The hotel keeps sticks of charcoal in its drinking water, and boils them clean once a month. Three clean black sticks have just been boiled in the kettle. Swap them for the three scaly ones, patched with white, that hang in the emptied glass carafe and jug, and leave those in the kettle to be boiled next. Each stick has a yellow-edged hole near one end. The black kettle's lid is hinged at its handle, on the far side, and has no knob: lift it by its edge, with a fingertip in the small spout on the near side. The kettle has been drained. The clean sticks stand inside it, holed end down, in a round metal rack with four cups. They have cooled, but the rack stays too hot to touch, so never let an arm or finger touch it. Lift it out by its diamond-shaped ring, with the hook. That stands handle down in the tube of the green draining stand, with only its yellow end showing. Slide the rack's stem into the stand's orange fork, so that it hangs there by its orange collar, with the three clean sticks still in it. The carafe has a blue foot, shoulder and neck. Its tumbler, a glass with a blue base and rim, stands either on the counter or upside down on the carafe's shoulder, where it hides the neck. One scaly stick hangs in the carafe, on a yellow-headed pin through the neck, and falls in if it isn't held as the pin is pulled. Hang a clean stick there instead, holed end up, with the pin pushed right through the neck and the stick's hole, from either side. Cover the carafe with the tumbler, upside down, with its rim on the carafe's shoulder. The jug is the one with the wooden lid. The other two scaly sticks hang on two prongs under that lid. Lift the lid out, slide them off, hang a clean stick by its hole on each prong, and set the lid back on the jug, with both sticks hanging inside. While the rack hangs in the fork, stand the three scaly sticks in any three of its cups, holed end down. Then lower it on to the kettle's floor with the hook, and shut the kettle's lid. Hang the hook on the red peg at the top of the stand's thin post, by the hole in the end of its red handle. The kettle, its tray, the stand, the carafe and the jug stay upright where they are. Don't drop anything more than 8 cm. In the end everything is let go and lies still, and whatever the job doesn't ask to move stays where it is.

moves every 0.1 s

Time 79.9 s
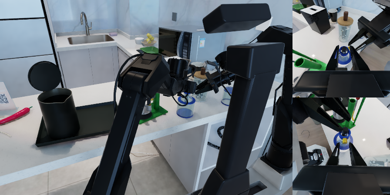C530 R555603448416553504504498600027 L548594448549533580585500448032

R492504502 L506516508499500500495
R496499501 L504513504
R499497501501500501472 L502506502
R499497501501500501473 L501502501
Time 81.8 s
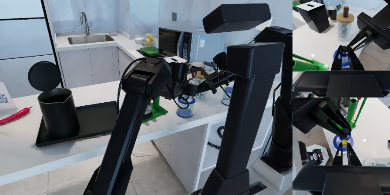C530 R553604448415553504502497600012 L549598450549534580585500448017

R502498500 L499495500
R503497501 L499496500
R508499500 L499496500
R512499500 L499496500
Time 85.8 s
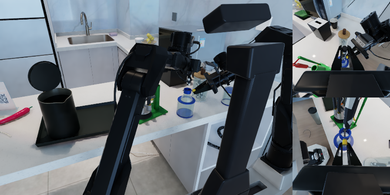C530 R554603448415553502502498600012 L549571450549534580585500447017

R497501502
R497500502
R498500501
R498500501
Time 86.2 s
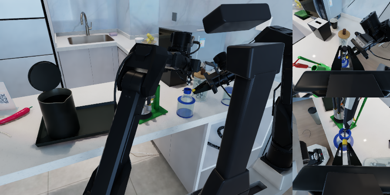C530 R554603448415553503502498600012 L549571450549534580585500447017

R498500501
hold
hold
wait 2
R500500500501501500514
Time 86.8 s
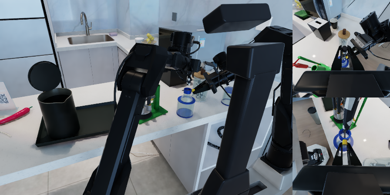C530 R554603448415553503502497600013 L549571450549534580585500447017

R500500500501501500513
R501501499500500500510
R502503498
R502503499
R501502499
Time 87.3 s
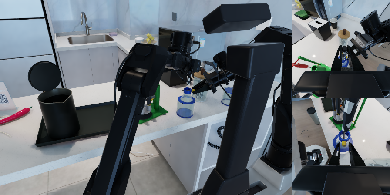C530 R553603449415552504502496600024 L549571450549534580585500447017

R506495500
R512488500
R516477509498508499500 L492490508498494492490
R516470517496516498500 L485482517496489484490
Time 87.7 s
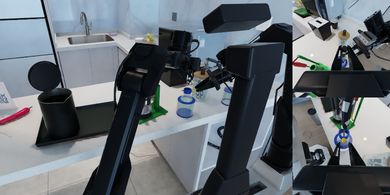C530 R558598449416555506509501600024 L548568451549532582587491452017

R506467527494524499500 L470489529495483472490
R497467533492530501500 L458505538492477462490
R486467532491530505505 L449520538491477459490
R478465529491528509505 L449522535493479459490
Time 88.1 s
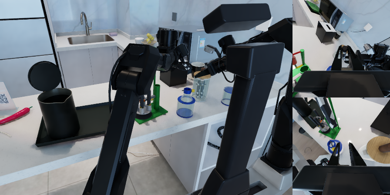C530 R557587462424556533550518585027 L533561462537512592575438478017

R468461525491526513505 L446524530494482458490
R462459522490525516500 L444523526496484457490
R452460514489522520500 L441523520498485457490
R446459510488521524500 L440522516500487456490
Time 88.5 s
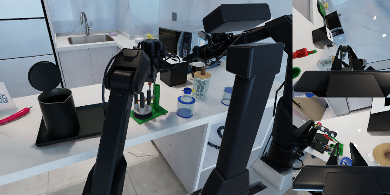C530 R542571470428545553570547554030 L513562470520494598522403489017

R438459499487518527500 L440521509502490456490
R433459492486516529500 L438521505504491457490
R430466489486511528505 L446521501503493465490
R430473491488507525505 L456520500503496472490
